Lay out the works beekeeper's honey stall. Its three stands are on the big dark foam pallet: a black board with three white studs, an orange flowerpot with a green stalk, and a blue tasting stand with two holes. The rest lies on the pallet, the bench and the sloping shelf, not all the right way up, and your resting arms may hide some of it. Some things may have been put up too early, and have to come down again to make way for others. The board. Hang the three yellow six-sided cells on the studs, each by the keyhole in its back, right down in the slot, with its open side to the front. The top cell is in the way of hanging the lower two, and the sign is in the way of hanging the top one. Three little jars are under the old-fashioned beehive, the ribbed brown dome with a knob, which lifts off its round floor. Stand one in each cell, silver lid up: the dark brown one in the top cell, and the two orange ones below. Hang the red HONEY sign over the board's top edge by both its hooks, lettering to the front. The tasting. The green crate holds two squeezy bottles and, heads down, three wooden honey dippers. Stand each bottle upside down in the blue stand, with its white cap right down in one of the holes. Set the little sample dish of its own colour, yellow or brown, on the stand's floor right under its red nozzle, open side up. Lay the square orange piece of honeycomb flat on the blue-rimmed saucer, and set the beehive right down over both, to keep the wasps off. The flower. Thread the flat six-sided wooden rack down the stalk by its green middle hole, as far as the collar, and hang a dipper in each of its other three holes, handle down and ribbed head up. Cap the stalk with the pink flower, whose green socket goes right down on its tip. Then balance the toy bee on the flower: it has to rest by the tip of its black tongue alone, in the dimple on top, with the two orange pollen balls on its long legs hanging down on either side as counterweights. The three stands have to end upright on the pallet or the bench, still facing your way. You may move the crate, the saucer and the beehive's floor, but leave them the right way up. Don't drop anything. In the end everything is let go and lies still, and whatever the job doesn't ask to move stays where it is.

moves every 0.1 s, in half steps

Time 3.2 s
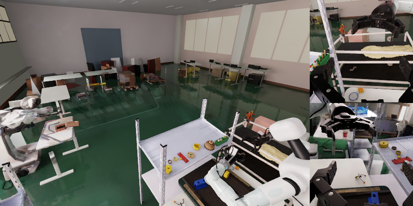C525 R690717504407509466465489593098e817713500 L675714493573505568568507427098e621720383

R501520503512502500500 L483508504497496501500
R502540508522504502500 L467516508494490501500
R504576517539508501500 L436530512492482502500
R505598522551510501500 L416540514489476503500
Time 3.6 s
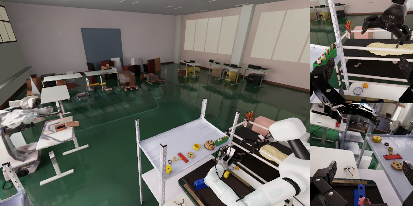C525 R691728506405515471468468589098e819716496 L667718495567508574574505433098e621719380

R507614526555508499489 L400550518486472503500
R509618531558508498489 L394552519486470503500
R508618536556506497479 L391552520487468502490
R508618536554506493485 L392552518487468502490
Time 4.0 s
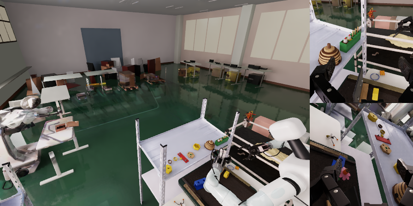C525 R693753514405526484471434569081e822723488 L646727499550516585586502449093e622716373

R508618536555504492478 L391556517487470502487e499482471
R507618530556502493485 L391554517487470502492
R505618529556502490478 L388552517487468502489
R507620526555502487485 L392550518489468503493
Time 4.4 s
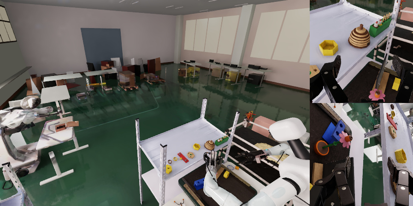C525 R694774520406534496467415541059e821730480 L627735503533522592594499466081e622714370

R505618522559498485477 L398552517489470503489
R504622519557496484484 L398552517490470501493
R502622515559496480480 L397550518492468502489
R504624512561496477487 L397552518492468502493
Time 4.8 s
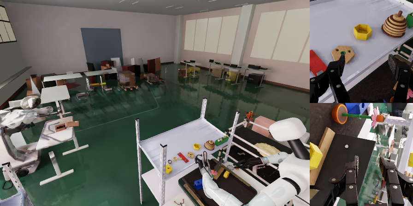C525 R696802526412545513454412494031e816740468 L602747507509530595600499491067e622714369

R501620506567492471492 L403552520493470500491
R501620506568490467500 L400548520494470501494
R500612507559488469500 L396542523494470501500
R502606513548490471500 L398542524494470501500
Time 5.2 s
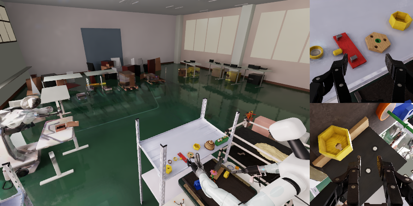C525 R697825528421554530439437453026e809748457 L582758511488535593599499513060e622716372

R503576514532494480500 L397538525496468502500
R500550504520496487500 L399536527498468503500
R499522506511500493500 L409534526498472503500
R499508502e505498508 L416528525499476502500
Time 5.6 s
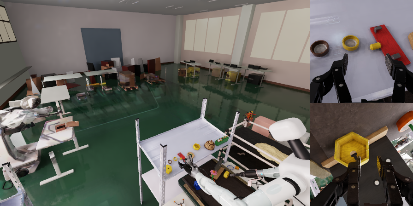C525 R697834530426557535435449444026e804751453 L561767514468538587594501535060e621718379

Re512494515 L440516521501482503500
L460508520501488503500
L485502512
L496496507
